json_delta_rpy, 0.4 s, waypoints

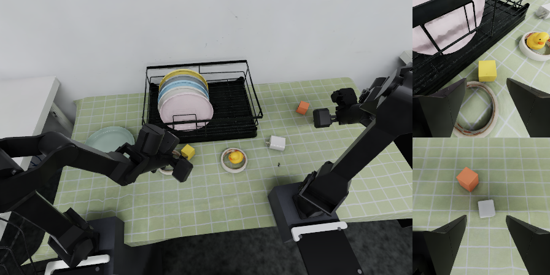R 285 -514 71, 55 -2 -84, -4 -100 -1, 60. L 243 36 63, 47 -54 -70, -76 -65 -1, 59. Camera -125 2 711, 54 -9 -84, -17 -98 -1

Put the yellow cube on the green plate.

{"right": {"position": {"x": 0.1, "y": -0.1, "z": 0.2}}, "left": {"position": {"x": 17.7, "y": -28.4, "z": -35.3}, "rotation": {"roll": 0.0, "pitch": 0.2, "yaw": 0.0}}}
